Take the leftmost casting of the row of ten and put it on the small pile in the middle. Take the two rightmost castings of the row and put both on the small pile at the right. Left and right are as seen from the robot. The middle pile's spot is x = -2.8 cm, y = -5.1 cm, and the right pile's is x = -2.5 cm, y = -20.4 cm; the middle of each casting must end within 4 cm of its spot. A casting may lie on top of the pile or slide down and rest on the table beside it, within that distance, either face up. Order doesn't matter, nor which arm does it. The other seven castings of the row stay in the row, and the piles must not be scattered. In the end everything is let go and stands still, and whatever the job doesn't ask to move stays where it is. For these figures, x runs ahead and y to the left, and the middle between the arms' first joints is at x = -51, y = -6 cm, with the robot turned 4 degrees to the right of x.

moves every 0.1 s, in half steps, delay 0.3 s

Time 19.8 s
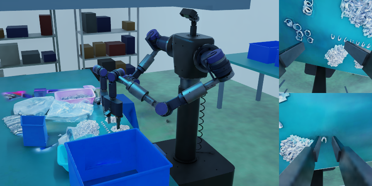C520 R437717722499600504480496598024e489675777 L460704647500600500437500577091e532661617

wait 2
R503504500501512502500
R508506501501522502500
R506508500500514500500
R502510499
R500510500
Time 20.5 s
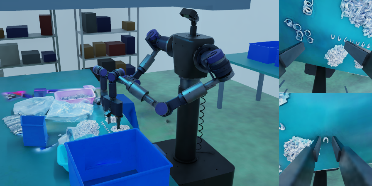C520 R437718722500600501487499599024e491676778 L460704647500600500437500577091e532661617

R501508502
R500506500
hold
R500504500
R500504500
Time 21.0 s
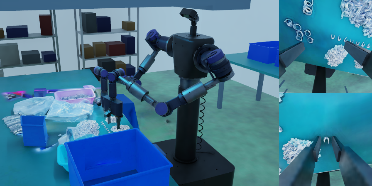C520 R438720722500600501491499600024e492677778 L460704647500600500437500577091e532661617

R500504500
R500506500
R500506500
R500500500
hold
hold
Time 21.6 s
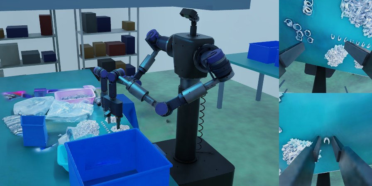C520 R438720722500600501491499600024e493677778 L460704647500600500437500577091e532661617

hold
R500500500500500500483
R500500500500500500483
R501502502500500500494
R501500502500500500494
R501500502500500500494
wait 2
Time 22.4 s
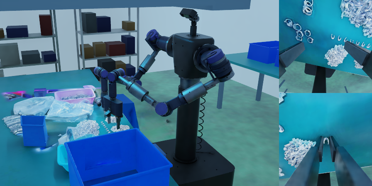C520 R438720721500600500491500600013e493677778 L460704647500600500437500577091e532661617

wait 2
R505482496
R509462492
R538460467
R564464442
R564490442
R552514453502498499490
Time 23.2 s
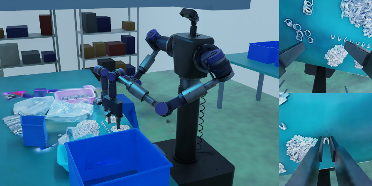C520 R440716720500600501492499600013e493677776 L460704647500600500437500577091e532661617

R530522474e507502496
R514522488e497506508
R502512499
hold
hold
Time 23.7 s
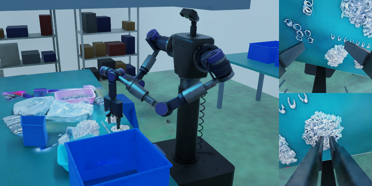C520 R453716709500600501491499600012e499675770 L460704647500600500437500577091e532661617

hold
R500500500500500500514
R500498500500500500506
R500496500
R500496500
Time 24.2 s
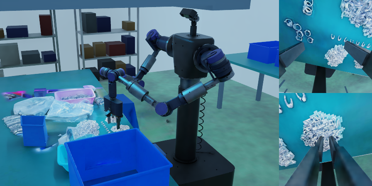C520 R453717709501600501491499600016e498676771 L460704647500600500437500577091e532661617

R493482495500480500500
R488468492500458500500e454482505
R451470468500442500500e429456495
R418480447500432500500
R420504447498436501500
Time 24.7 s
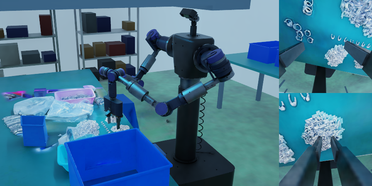C520 R452715708501600501480499598019e496674770 L460704647500600500437500577091e532661617

R434524457498440501500
R464530476500460500500
R484524490500480500500
R495514497500492500500
hold
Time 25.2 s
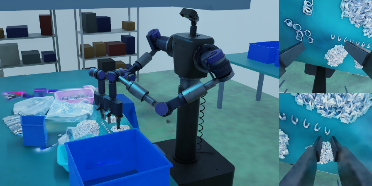C520 R436716697500600501431500572018e481662767 L460704647500600500437500577091e532661617

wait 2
R498502501
R498504504500498500500
R500506503
R500508500
R500508500
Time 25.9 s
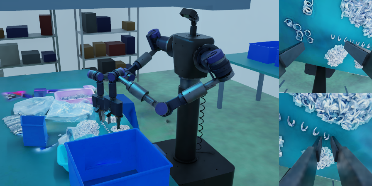C520 R435718697501600501426500568018e480661767 L460704647500600500437500577091e532661617

R500506500
R500506500
R500504500
R500504500
R500504500
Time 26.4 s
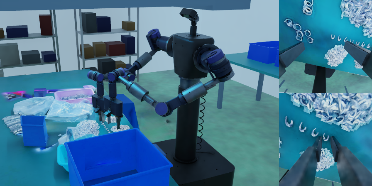C520 R434720697500600501426500567018e480661767 L460704647500600500437500577091e532661617

R500506500e512504495
R500504500e512504495
R500506500
R500500500
R500500500
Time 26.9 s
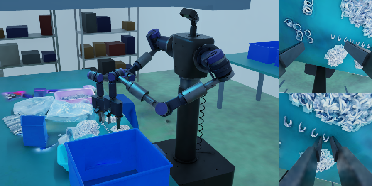C520 R434720697501600500426500567018e481661767 L460704647500600500437500577091e532661617

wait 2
R500502500500500500488
R500502500500500500488
R500500500500500500494
R500500500500500500494
R501504502500500500494
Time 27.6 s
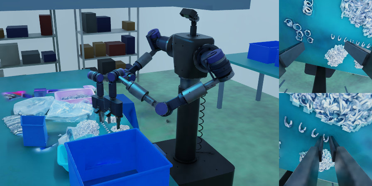C520 R434720697500600500426500567013e481662766 L460704647500600500437500577091e532661617

hold
hold
hold
hold
R504482502
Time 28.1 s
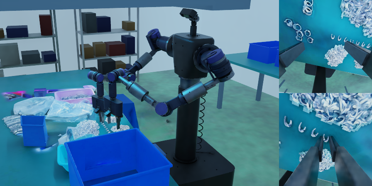C520 R434720697500600500426500567013e482662767 L460704647500600500437500577091e532661617

R508464503
R534458524
R556460541
R558492543
R548516535
R528524521
R512522508
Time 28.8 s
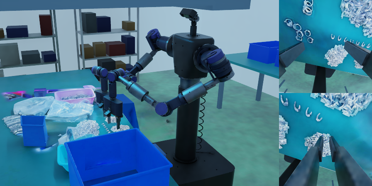C520 R442712702500600500426500567013e484667770 L460704647500600500437500577091e532661617

R503512503
R501504502
hold
hold
R500498500500500500514
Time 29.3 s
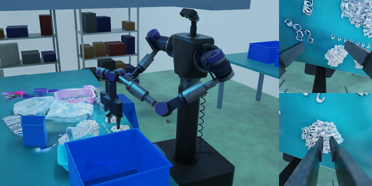C520 R448716706501600501426500567013e488673774 L460704647500600500437500577091e532661617

R500498500500500500506
R500498500
R500496500
R498484501500504500500
R497472503500508500500
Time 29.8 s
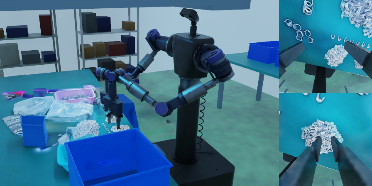C520 R448716706501600501426500567020e488672774 L460704647500600500437500577091e532661617

R482454513500524500540
R467442523500538500540
R461454528500544500540
R458472531500546500532
R467486523500540500519
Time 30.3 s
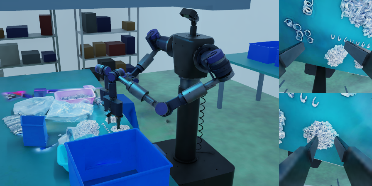C520 R446710708501600501435500576047e487671773 L460704647500600500437500577091e532661617

R478494514500534500500
R491498505500518500500
hold
hold
hold
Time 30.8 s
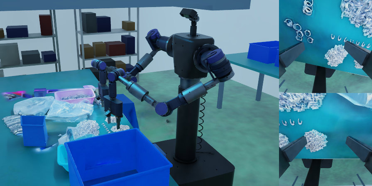C520 R437704714501600501466500594090e484668772 L460704647500600500437500577091e532661617

hold
hold
hold
hold
hold
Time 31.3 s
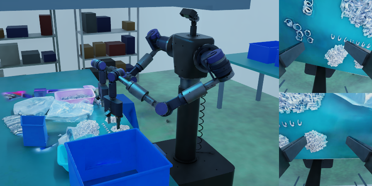C520 R437704714501600501467500594090e484668772 L460704647500600500437500577091e532661617

hold
hold
hold
hold
hold
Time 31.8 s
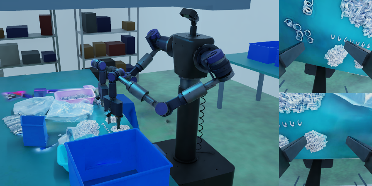C520 R437704714501600501467500594090e484668772 L460704647500600500437500577091e532661617

done
